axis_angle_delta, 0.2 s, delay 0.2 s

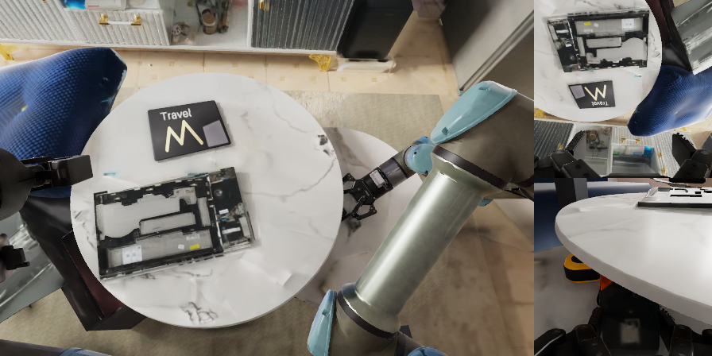R 408 -260 19, -31 83 -46, 94 35 0, 59. L 373 288 610, 50 0 -87, 1 100 1, 88. Camera 146 67 1070, 35 -13 -93, -17 -98 7

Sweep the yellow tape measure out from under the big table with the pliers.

right position: -2.6 -1.5 0.0; rotation: -0.01 -0.01 1.00 12.2; gripper: 1.9
